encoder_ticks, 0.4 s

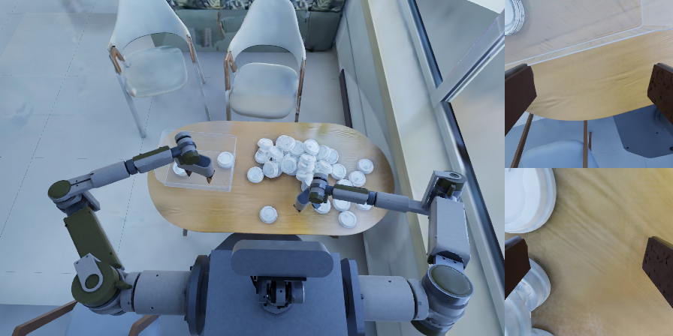R joints -32 63 -100 -122 -80 35, 393 -181 47, 2 1 -100, -65 76 0, 84. L joints 10 50 -104 -81 86 -45, 454 279 191, 0 0 -100, -33 -94 0, 84. Camera -18 35 1268, 43 2 -90, 3 -100 -1
1679,2766,909,659,1135,2448,84,2163,2614,866,1125,3022,1539,84

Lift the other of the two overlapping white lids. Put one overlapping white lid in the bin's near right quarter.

1698,2644,866,695,1158,2439,84,2163,2614,866,1125,3022,1539,84
